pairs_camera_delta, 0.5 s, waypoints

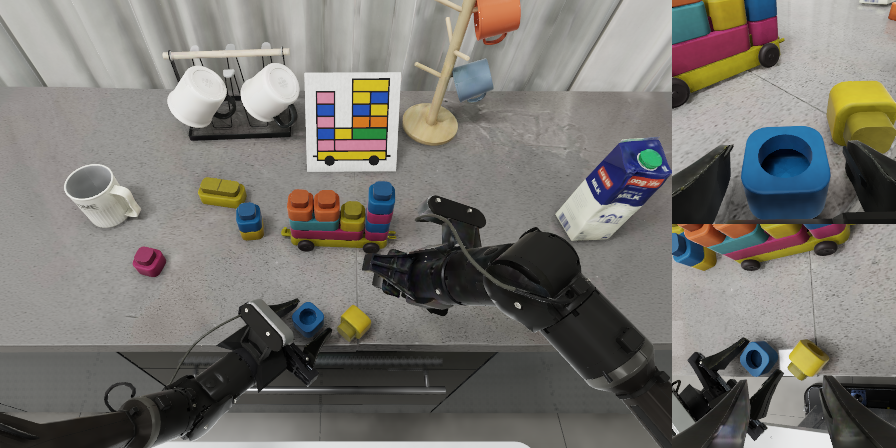R 82 74 559, -39 15 91, 89 30 34, 46. L -44 158 694, 64 -38 66, 72 58 -37, 64. Camera 697, 1 -55 -84

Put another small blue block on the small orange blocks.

R: rotation rx=-0.1 ry=+0.0 rz=+0.0 grip=+1 | L: position x=-1 y=+1 z=+2 rotation rx=-0.7 ry=-0.2 rz=+0.1 grip=-42
